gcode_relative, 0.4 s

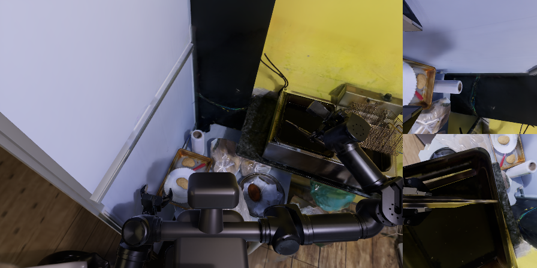R 408 -457 514, 28 16 -95, 74 -66 11, 19. L 261 228 310, 96 -15 -23, -16 -99 -2, 107. Camera -170 27 1415, 55 0 -84, 1 -100 0

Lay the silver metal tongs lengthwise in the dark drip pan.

T1 G91 G1 X-11.1 Y12.4 Z17.5 A5.6 B-11.3 C-1.8 S5.6
